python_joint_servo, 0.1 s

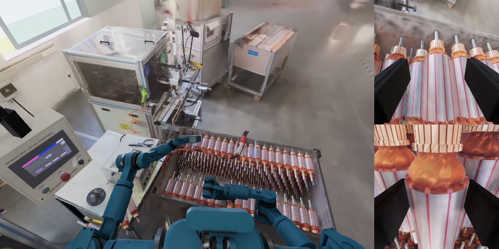R joints 149 -103 0 66 54 -112 91, 404 -161 -11, 1 -48 -88, 19 86 -46, 47. L joints -6 96 70 -44 -25 -7 -151, 806 63 128, 68 -37 -63, -22 -93 30, 53. Camera -116 59 1202, 70 5 -71, 5 -100 -2
right.servo_j([2.606, -1.803, 0.001, 1.152, 0.940, -1.962, 1.581])
right.gripper.move(0.047)
left.servo_j([-0.107, 1.668, 1.229, -0.763, -0.437, -0.123, -2.631])
left.gripper.move(0.053)

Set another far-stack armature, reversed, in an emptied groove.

right.servo_j([2.595, -1.803, 0.010, 1.150, 0.928, -1.968, 1.580])
right.gripper.move(0.003)
left.gripper.move(0.052)
